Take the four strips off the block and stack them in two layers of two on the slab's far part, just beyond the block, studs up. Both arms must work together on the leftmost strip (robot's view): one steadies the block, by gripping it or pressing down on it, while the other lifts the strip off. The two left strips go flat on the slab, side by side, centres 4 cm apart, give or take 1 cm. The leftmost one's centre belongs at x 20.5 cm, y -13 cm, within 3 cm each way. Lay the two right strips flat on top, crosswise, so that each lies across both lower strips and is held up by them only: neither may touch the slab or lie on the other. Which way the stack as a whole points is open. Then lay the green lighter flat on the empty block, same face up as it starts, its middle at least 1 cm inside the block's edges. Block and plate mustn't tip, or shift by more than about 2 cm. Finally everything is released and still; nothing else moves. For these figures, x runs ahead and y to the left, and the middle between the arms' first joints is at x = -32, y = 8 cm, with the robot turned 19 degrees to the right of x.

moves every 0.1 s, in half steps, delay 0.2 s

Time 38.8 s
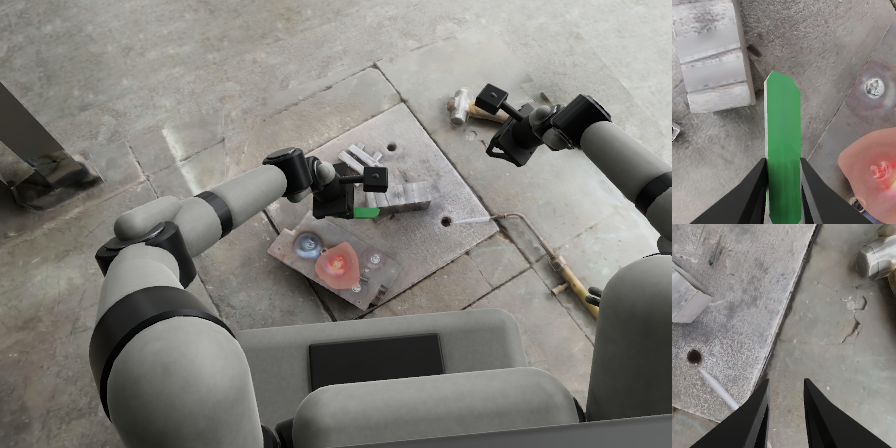C567 R577717380469592524561500579021e605629292 L503730352539592499499499400020e446630293

L387502481534494503490
L392504475534496503490
L392508473534496503490e443494435
L392512469538496503490e451502434
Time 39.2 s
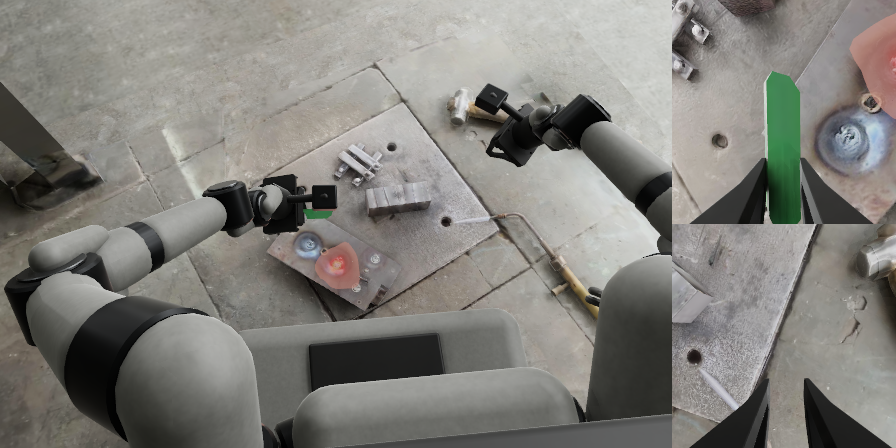C567 R577717380469592524561500579021e605629292 L480729351537589526504526404020e431625282

L393518463540494503490
L397524459544494504490
L401526462548496504490
L403540460546496506490
